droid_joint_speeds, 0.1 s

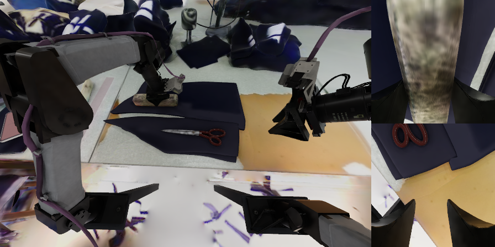R joints 1 69 64 -64 -27 -49, 240 -253 178, 31 47 -83, 82 -58 -2, 43. L joints -20 139 120 -68 10 70, 444 151 33, 0 -19 -98, -100 1 0, 51. Camera 104 1 451, 44 1 -90, 2 -100 -1

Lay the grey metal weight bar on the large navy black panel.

[0.00, 0.00, 0.00, 0.00, 0.00, 0.00, 0.50, 0.01, 0.03, -0.14, 0.13, 0.07, 0.09, 0.15]
